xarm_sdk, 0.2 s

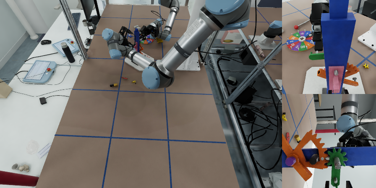R 445 -47 232, 61 79 0, 3 -2 100, 31. L 499 87 237, -46 -56 -69, -77 63 0, 22. Camera 383 1114 1006, 2 -57 -82, -100 -4 0
right.set_servo_cartesian([445.0, -46.8, 232.3, 90.1, -2.3, 142.3])
right.set_gripper_position(300)
left.set_servo_cartesian([498.7, 86.7, 236.6, 180.0, -46.1, -129.4])
left.set_gripper_position(209)

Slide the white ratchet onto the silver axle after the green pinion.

right.set_gripper_position(295)
left.set_servo_cartesian([495.8, 93.1, 233.1, 180.3, -44.8, -128.5])
left.set_gripper_position(596)
